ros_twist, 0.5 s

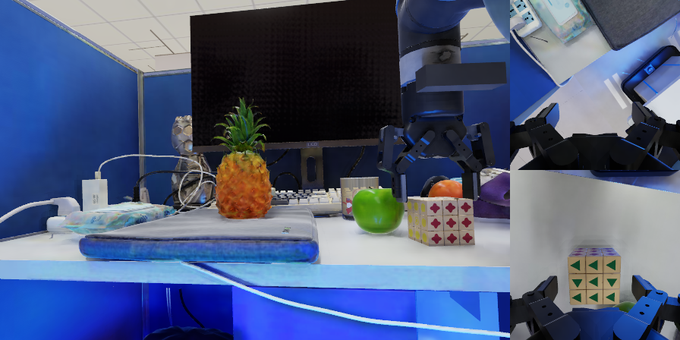R 393 -260 60, 0 0 -100, 2 100 0, 85. L 327 300 336, 0 -1 -100, -68 -74 1, 85. Camera -51 -16 91, 100 0 3, 0 -100 -3

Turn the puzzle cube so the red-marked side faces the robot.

right_twist: {linear: {x: 0.001, y: 0.000, z: 0.040}, angular: {x: 0.00, y: 0.00, z: 0.00}}
right_gripper: {position: 0.085}
left_twist: {linear: {x: 0.000, y: 0.000, z: 0.000}, angular: {x: 0.00, y: 0.00, z: 0.00}}
left_gripper: {position: 0.085}
